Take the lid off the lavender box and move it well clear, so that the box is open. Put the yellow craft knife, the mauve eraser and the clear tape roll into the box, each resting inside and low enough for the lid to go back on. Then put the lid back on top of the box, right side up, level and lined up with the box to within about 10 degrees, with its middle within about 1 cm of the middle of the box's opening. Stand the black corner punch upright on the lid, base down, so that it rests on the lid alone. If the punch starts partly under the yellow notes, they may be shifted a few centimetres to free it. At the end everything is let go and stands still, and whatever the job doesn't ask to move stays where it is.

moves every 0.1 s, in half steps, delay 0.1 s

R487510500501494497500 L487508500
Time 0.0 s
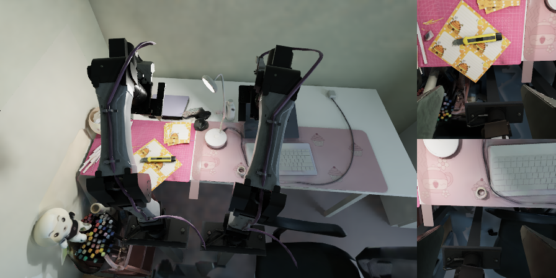C556 R539637365502588548600500496087 L453638369505589546600499492087

R473518501500488494500 L475514500
R452528502504480488489 L458524502500498500492
R439528500509474482489 L450526502503500501492
R441524493509476482493 L451524500504502501495
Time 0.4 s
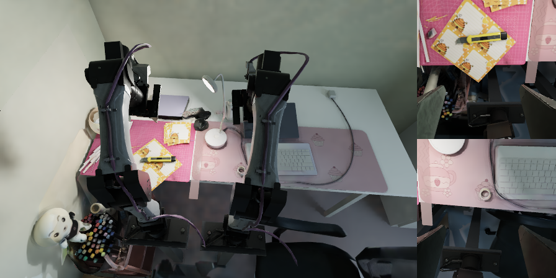C556 R533644367499589546600498505080 L448641369503590544600499495081

R443526494508476480491 L453520497504504501494
R444532498508476480491 L453518497506504500494
R444532498508478480495 L454516496506504500500
R445532500508478480491 L454520496506504500495
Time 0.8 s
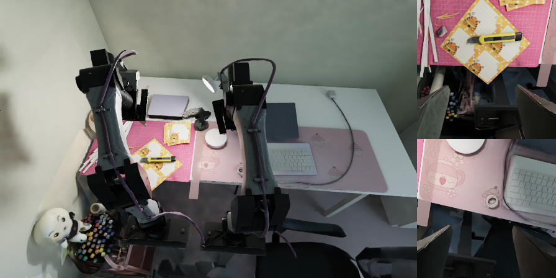C556 R521651367498588548597490523068 L439647369502590543600499497073

R444530502510476480491 L453520499506504500495
R448528503511478482495 L456520500506506500500
R448528509513478481491 L454522501506506500494
R446526514514476480491 L450528502504504501494
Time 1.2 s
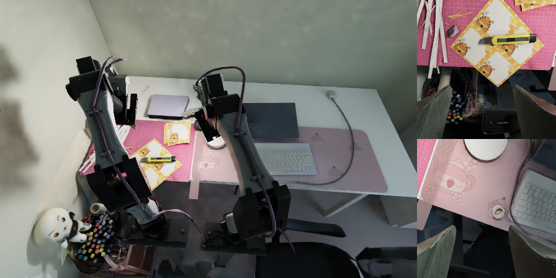C556 R509659368498587549590481538058 L430651369501590544600499499068

R450524515515478482495 L453528503
R452528521514476480500 L451532504502504499494
R450534527514474478500 L447536505501504497494
R453534529512476479500 L451534504
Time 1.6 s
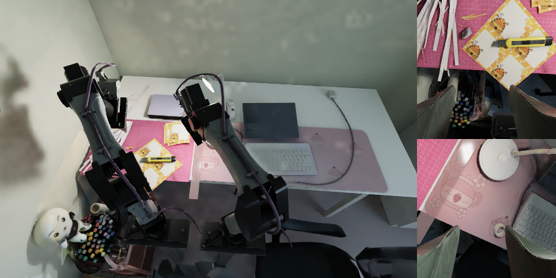C556 R498664371496583556582471549051 L422655369500589545600500500059

R454534533513476477492 L451534504501504497495
R450532538518474477492 L449534505504504499495
R453528537516474480500 L453532503
R456530538516474478500 L453534503502504499494
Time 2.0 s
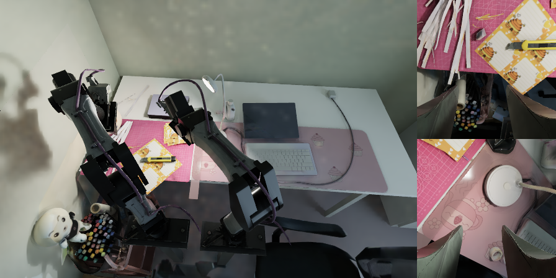C556 R488670377493579561572461558044 L413660369499589545600500502053

R454528545518474479500 L451536504501504497494
R455528543518474479500 L451534504
R455530541518472477493 L451534504501502497495
R452530544519472476493 L451528506504502501495
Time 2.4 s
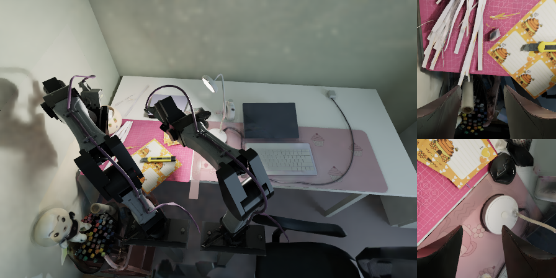C556 R479676384489573568560451563042 L405666369499590544600500503046

R453528541518472477500 L456524507
R453532541518472477500 L465518503
R450530545518472477500 L476514504
R453530541518472477500 L480510505
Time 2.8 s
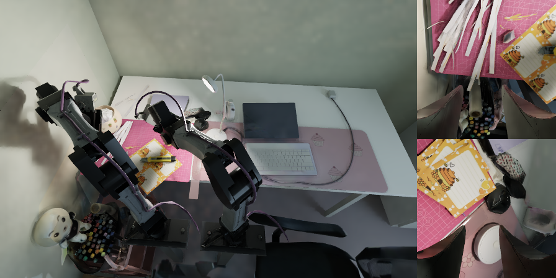C556 R470681392484566573547440565037 L399670369498590544600500504043

R449530543518472477494 L485504507
R444526546520470478494 L489500506
R445524544519472481500 L492498507
R440522546519470481500 L492498507
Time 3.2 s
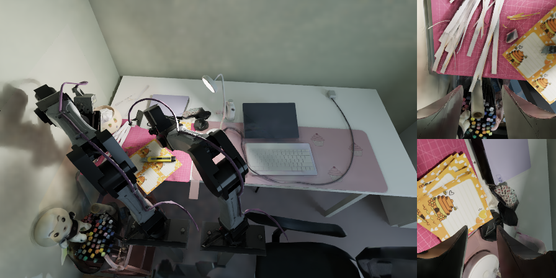C556 R462688400479561576532430564032 L397671369499590544600500503043

R431514551522468484500 L492498507
R426506550521468487500 L492498507
R423506554521466487493 L493498504
R425500553521468488493 L496496506
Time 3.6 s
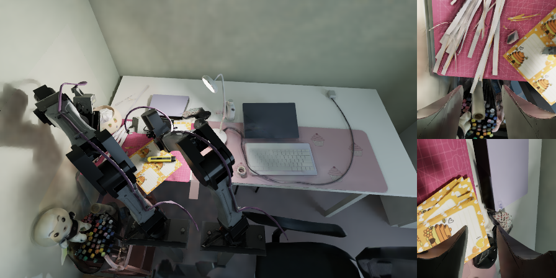C556 R455695407474557578517423561030 L397672369499589545600500502043

R431500551520470491500 L497496505
R448494534515478493500 L497494503
R460492532510484499500 L497494503
R467490534509490501500 L496494501
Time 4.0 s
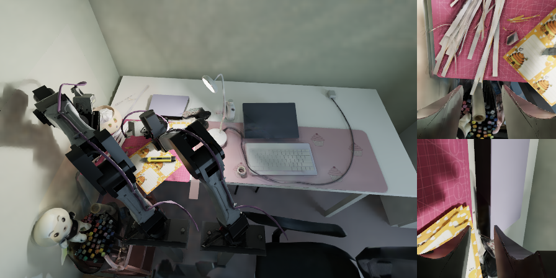C556 R448700412469554578504419558026 L397672370500589546600499502043

R470492537510492503500 L498496501
R476496534508494504500
R481494532508494504500
R485486530506496504500
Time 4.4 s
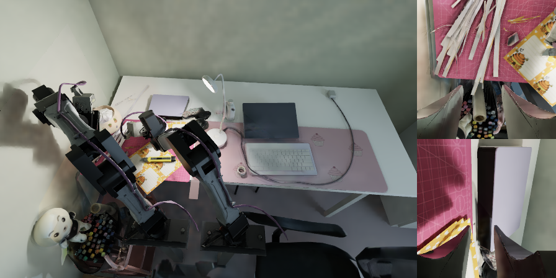C556 R445703414466553578501418557026 L397671370500589546600500502043

R485484530506496506500
R483484531506496506500
R485490530506498506500
R486490528506498504500
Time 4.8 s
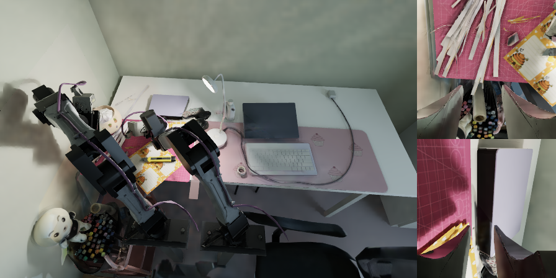C556 R445704416466553578501417556026 L397671370500589546600500502043

R487484523506498504500
R486478522506498506500
R486476522506498506500
R486476522506498506500
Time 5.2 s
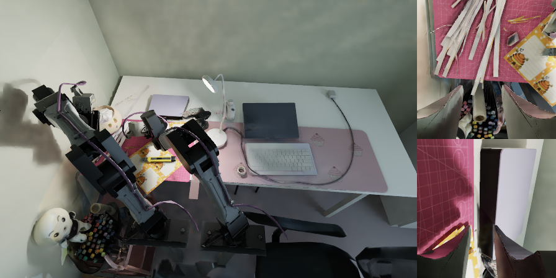C556 R445705417466553578501418557026 L397671370500589546600500502043

R486476522506498506500
R489482517506498504500
R492492509
R497500503
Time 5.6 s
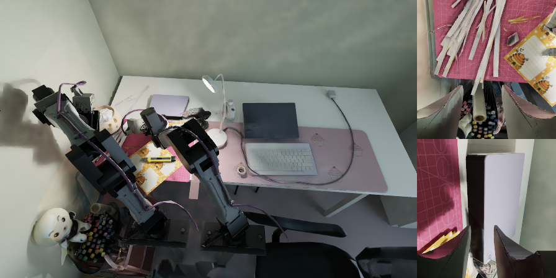C556 R444702420464550579503416554026 L397671370500589546600500502043

hold
hold
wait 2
R496508506
R491516510
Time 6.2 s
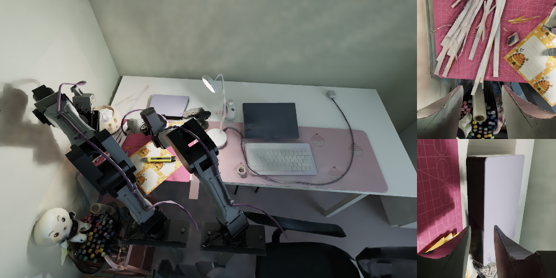C556 R443702420464550579502416554026 L397671370500589546600500502043

R490526514
R490530514
R493520511
R496510514
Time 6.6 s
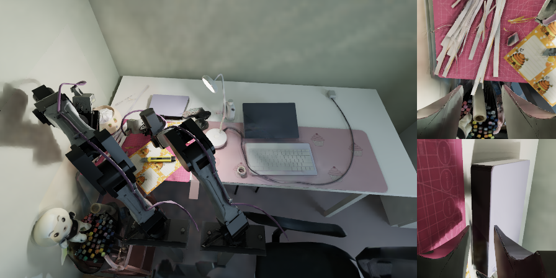C556 R441707422464550579502416554026 L397671370500589546600500502043

R499500517
R501498521
R503504514
R503508509
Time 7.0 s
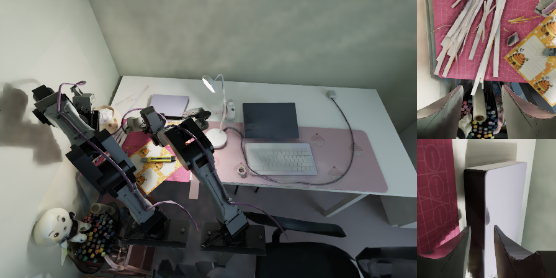C556 R441706426464548580503415553026 L397671370500589546600500502043

R503512509
R502510512
R503508508497500499491
R503508501497500499491
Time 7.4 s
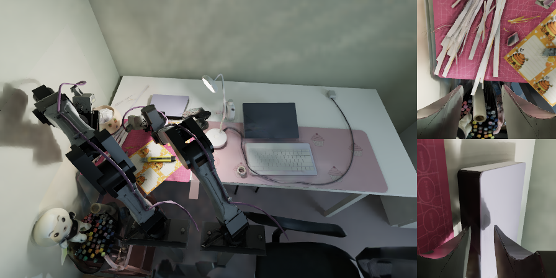C556 R441707428464548579503415553024 L397671370500589546600500502043

R501506497497500499495
hold
hold
hold
R502502499497500499491
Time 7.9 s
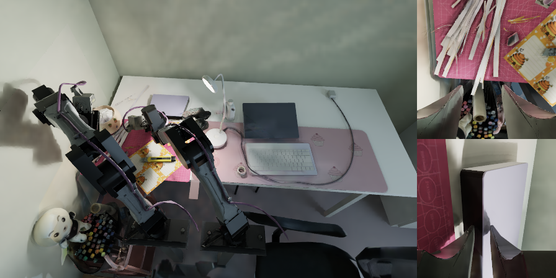C556 R441707428463549579503416554017 L397671370500589546600500502043

R502502499497500499491
R502502499497500499494
R503504497
R503506497
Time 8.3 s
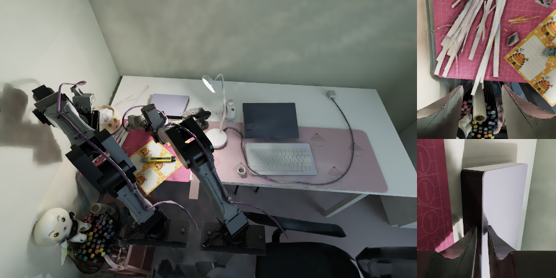C556 R441707428463549579503416554012 L396671370499589546600500502043

R503504497
R503504497500500500488
R503504497499500498488
R503506497497500499490
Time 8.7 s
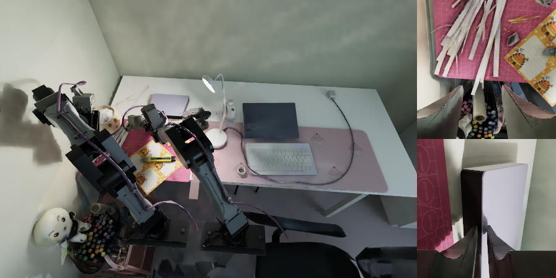C556 R441707428463549579503416554009 L396671370499589546600500502043

R503506497497502499493
R503508495
R503508495
R503508495
R503508495
R503506497
R501506496
R501506496
R501506496
R501506496
R501506496
R501506496
R501498497501500502496
R500490500
R500482500501500504496
R496472501504500505496
R496460501506500506496
R495448504509500508496
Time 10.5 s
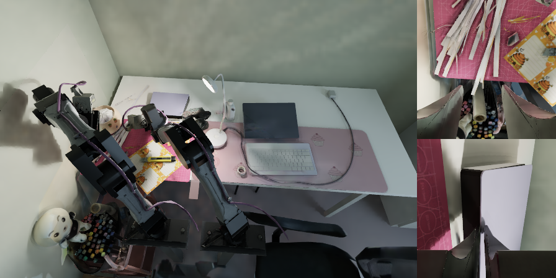C556 R441706428463549579503415553004 L396671370499589546600500502043

R495418504512500511496
R494386506518500515496
R492364509523500518496
R487346513527498518496
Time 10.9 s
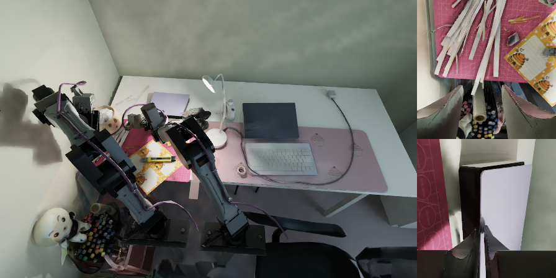C556 R441704428463549579504416554004 L396671370499589546600500502043

R487358513527498516496
R489374512523498513496
R491402510520498510496
R492414509518498509496
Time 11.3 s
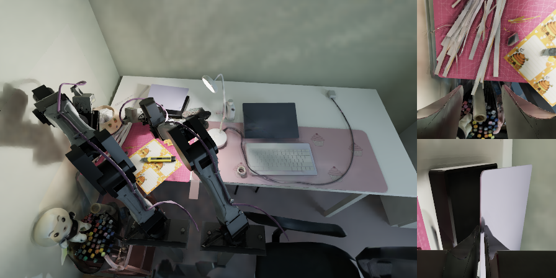C556 R441695428462544581509414550004 L396671370499589546600500502043

R492414509518498509496
R492414509520496508496
R491414510520496508496
R491414510520496508496
R492424509517498507496
R496448506511498502496
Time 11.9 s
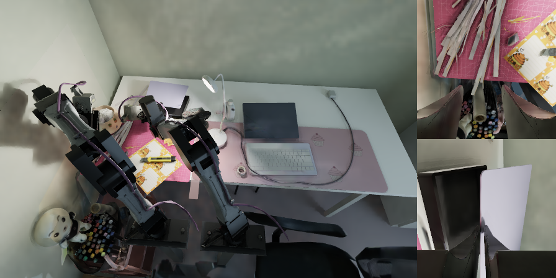C556 R440689429460539583511412547004 L396671370499589546600500502043

R497478503506498500496
R497496503
hold
R499504503
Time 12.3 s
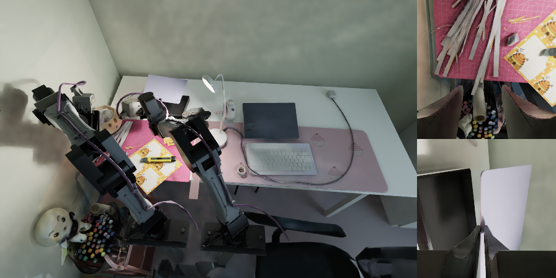C556 R440683430459536584511411543004 L396671370499589546600500502043

R499504503
R499504503
R499504503
hold
R498504501
R498504501
R498504501
R498504501
R499504503
R498504501
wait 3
R506502487496500499496
R514500474493502498496
R529496448486502496496
R542490424482504496496
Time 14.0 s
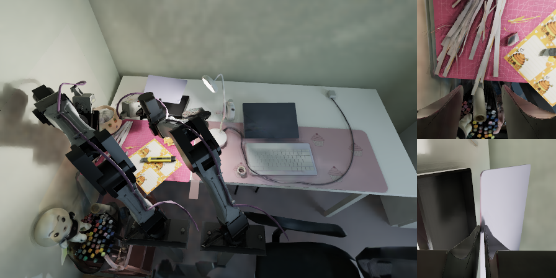C556 R441685429460538584510411545004 L396671370499589546600500502043

R545472415482504498496
R540462412485504499496
R543468409483504499496
R549480407480506498496
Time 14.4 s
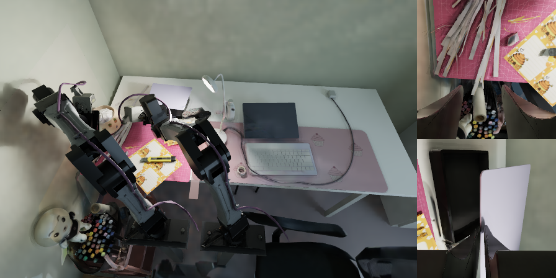C556 R447682417462548579508416554004 L396671370499589546600500502043

R539490430485506499496
R539490430487506498496
R544494419484506495496
R551494407479506494496
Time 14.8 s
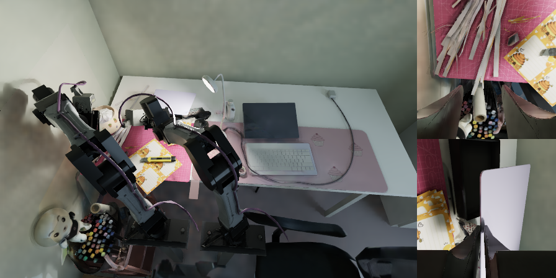C556 R452680406463555575507421561004 L396671370499589546600500502043

R538488430487506498496
R540488431489506499496 L503506501500504500500
R547498421484506495496 L506512504501512502500
R555502407478506493496 L510516505503518501500
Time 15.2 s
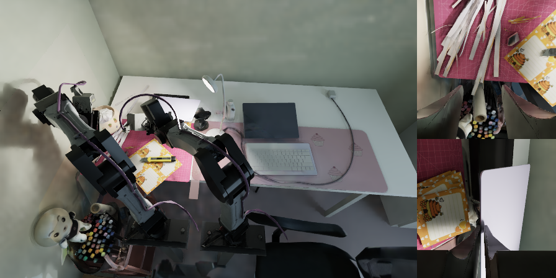C556 R457677396465562570506427568004 L396671370499589546600500501043

R540496431486506496496 L511516502500516500500
R541494433489506498496 L517518507503524501500
R550502422484506495496 L521524512505530503500
R558504410478506493496 L525530513504538501500
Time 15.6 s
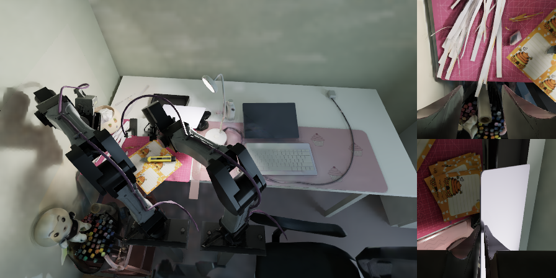C556 R462675385468569565505433574004 L396674370500589546600502495043

R541502435487506498496 L523522511504530501500
R545502440489506499496 L525522517506534500500
R559512431484506495496 L529528518506538500500
R568514426481506494496 L534530518506542500500
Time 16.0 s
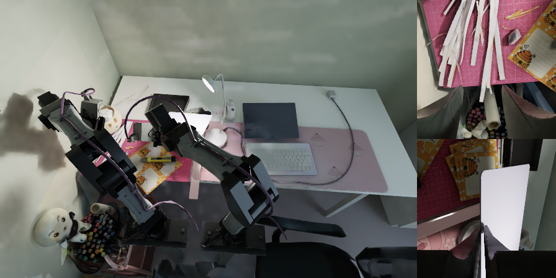C556 R469672376470574561506438578004 L398677370505588547598504482043

R571508436484506497496 L536534519507544502500
R579510441484506497496 L534536520507546502500
R581516447482506498496 L534534520506546500500
R584518455484506497496 L532532521506546500500
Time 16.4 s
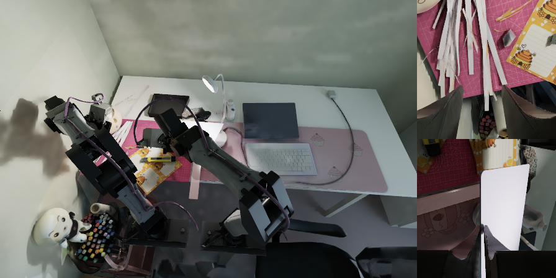C556 R480671367474578556507443582004 L401681371511588547594507465043

R586522460484504497496 L534538520506546500500
R589524463485502494496 L536546519504546499500
R590524467488500496496 L536548519504544499500
R589526470488498496496 L534550520503544497500
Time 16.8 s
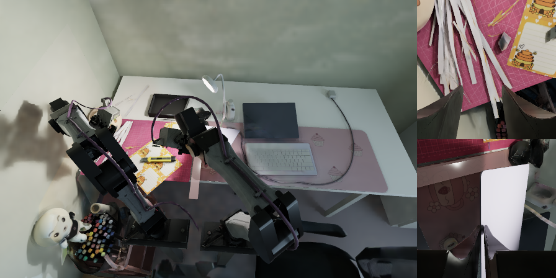C556 R494670364478581554513448584004 L403684372517587547585512448043

R588528472488496496496 L536554518501544497500
R559528476488492496496 L530548515501534496500
R557528474489492498496 L532546514501534496500
R564530472487492498496 L532546514503536495500
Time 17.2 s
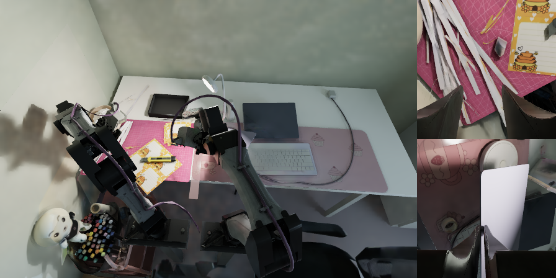C556 R508670363481583553516449585004 L406688374522587545575515435043

R578528469487496498496 L535552516503540495500
R550528473489492499496 L532546514500532494500
R546526474491492499496 L530540513500528494500
R555528469490496501496 L527534512500524494500
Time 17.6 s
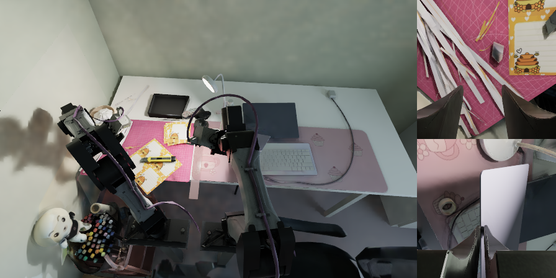C556 R521670362483584551519452586004 L408691375526587542565517426043

R573528465489500499496 L529536509499522492500
R572526463490500501496 L528536507499518490500
R568524464490500501496 L525532506499514490500
R561522467492500503496 L525528506499510490500
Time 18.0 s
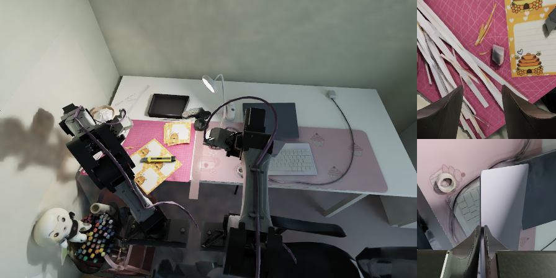C556 R535671358488586549525455586004 L408693375528587541559518422043

R561518469492504503496 L523528507496508489500
R561518467493506504496 L523526507496508489500
R557514470495508504496 L523526507496508489500
R557506470499510503496 L518518504499506492500
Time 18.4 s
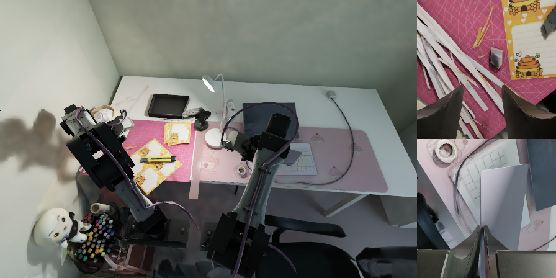C556 R548673353492588547533458584004 L409694376530587540558517420043

R559504467499514504496 L511508502501504496500
R553504469499514504496 L508504499
R552504466499518504496 L506504498
R554504460501522504496 L502504499
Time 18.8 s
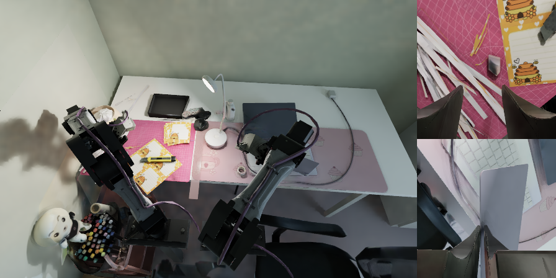C556 R561674348499588547544458580004 L411696376533586540556516419043

R548504462501520504496 L501504497
R548504462501522504496
R554504460501526504496
R549504464501524504496
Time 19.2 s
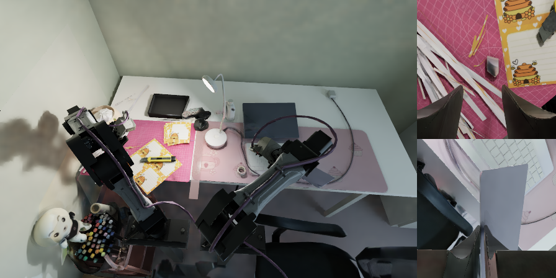C556 R571674340506589546557459571004 L411696376533586540556515419043

R554504465503526503496
R554502465503526503497
R550502466503526503496
R529502480503516503497
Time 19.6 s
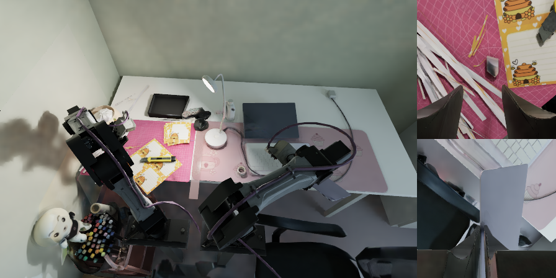C556 R582675334514588544568459561004 L411696376533586540556515419043

R521502482503514503496
R521504482501514504497
R523504482501516504497
R520504483501514504497
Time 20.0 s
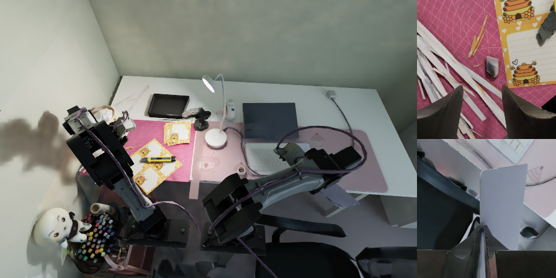C556 R588675330518588544573458555004 L411696376533586539556515419043

R516504484501514504497
R514502487501512504497
R508504491501508504497
R507504489501508502497
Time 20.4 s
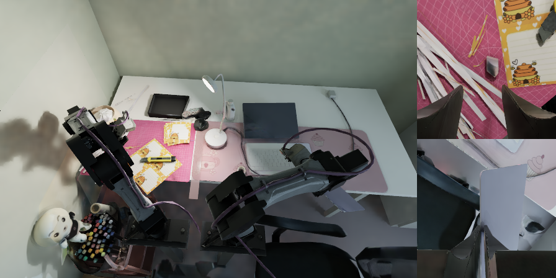C556 R591675329520588543576458550004 L411696376533586539556515419043

R507504489501508502497
R510504486501510504497
R507504489499508504497
R504504492499506504497
